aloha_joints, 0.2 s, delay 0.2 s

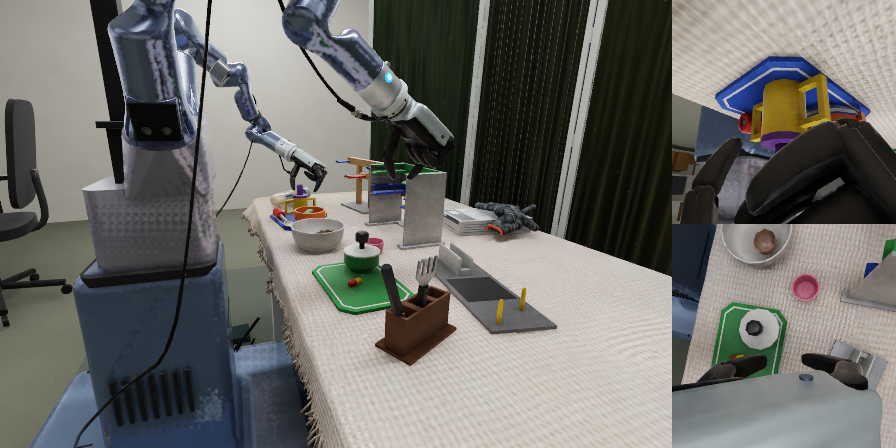R joints 44 -52 34 -122 7 38 -63, 398 -193 188, -18 32 -93, 97 24 -11, 31, tips -11 71 132, -10 124 138, -16 85 83, -34 84 78, -53 89 76. L joints -33 -80 15 -39 117 79 -58, 319 319 79, -41 -59 -70, 82 -57 0, 64, tips 21 54 129, 23 136 137, 23 85 77, 39 86 69, 57 92 62. Camera 102 -782 286, 27 92 -28, 96 -28 0
[-0.581, -1.397, 0.254, -0.684, 2.048, 1.375, -1.005, 0.61, 0.021, 0.054, 0.129, 0.023, 0.136, 0.137, 0.023, 0.085, 0.077, 0.039, 0.086, 0.069, 0.057, 0.092, 0.062, 0.766, -0.904, 0.601, -2.133, 0.129, 0.667, -1.107, 0.30, -0.011, 0.071, 0.132, -0.010, 0.124, 0.138, -0.016, 0.085, 0.083, -0.034, 0.084, 0.078, -0.053, 0.089, 0.076]

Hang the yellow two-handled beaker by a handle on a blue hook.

[-0.581, -1.397, 0.254, -0.684, 2.048, 1.375, -1.005, 0.59, 0.021, 0.054, 0.129, 0.023, 0.136, 0.137, 0.023, 0.085, 0.077, 0.039, 0.086, 0.069, 0.057, 0.092, 0.062, 0.975, -0.923, 0.595, -2.132, 0.381, 0.765, -1.067, 0.36, -0.011, 0.072, 0.131, -0.010, 0.124, 0.138, -0.016, 0.085, 0.083, -0.034, 0.084, 0.078, -0.053, 0.089, 0.076]
